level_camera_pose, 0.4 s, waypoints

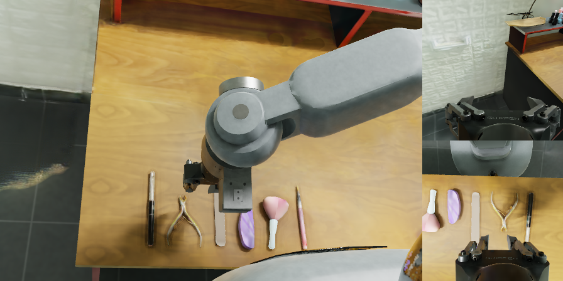R 154 772 310, 0 99 10, -100 0 -5, 34. L -422 566 246, 31 57 76, 93 -1 -37, 102. Camera 849, 20 86 46, 98 -22 0
R538693327500599510400500495034 L395641312531557576593499463102

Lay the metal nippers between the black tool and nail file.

R547683333500599511400500495060
